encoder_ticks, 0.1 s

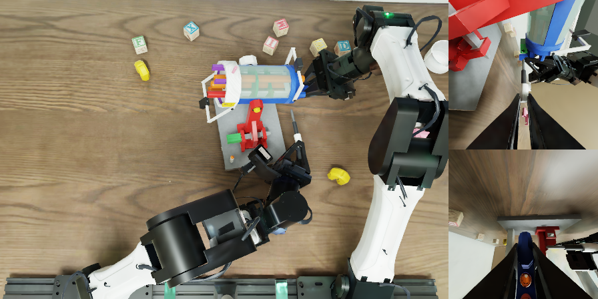R joints -4 136 116 -78 -40 76, 440 -174 90, -7 63 -77, -99 -12 -2, 20. L joints -67 130 53 67 -46 -85, 305 -157 82, 93 -35 -12, 4 -24 97, 13. Camera 40 33 856, 32 -3 -95, 0 -100 4
1998,3595,3370,1162,1598,2909,20,1283,3525,2651,2807,1524,1078,13

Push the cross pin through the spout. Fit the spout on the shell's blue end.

2004,3593,3366,1163,1594,2909,0,1283,3525,2651,2807,1524,1078,0
